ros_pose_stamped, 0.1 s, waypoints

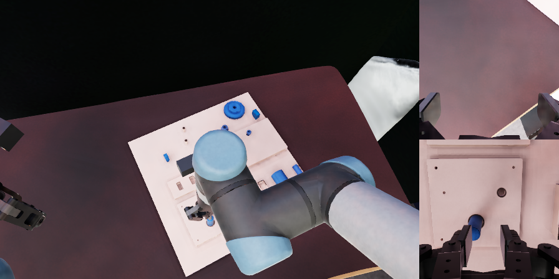R 322 -49 85, 0 0 -100, 25 -97 0, 27. L 331 254 319, 3 -3 -100, -64 -77 0, 85. Camera 143 4 759, 46 -11 -88, -22 -98 0
right_pose: {position: {x: 0.3217, y: -0.0495, z: 0.0851}, orientation: {x: -0.992, y: -0.127, z: 0.000, w: 0.002}}
right_gripper: {position: 0.0270}
left_pose: {position: {x: 0.3312, y: 0.2535, z: 0.3190}, orientation: {x: 0.940, y: -0.341, z: 0.020, w: 0.008}}
left_gripper: {position: 0.0850}

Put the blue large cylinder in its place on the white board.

right_pose: {position: {x: 0.3594, y: -0.1500, z: 0.0733}, orientation: {x: -0.992, y: -0.127, z: 0.000, w: 0.001}}
left_pose: {position: {x: 0.3312, y: 0.2535, z: 0.3189}, orientation: {x: 0.940, y: -0.341, z: 0.020, w: 0.008}}
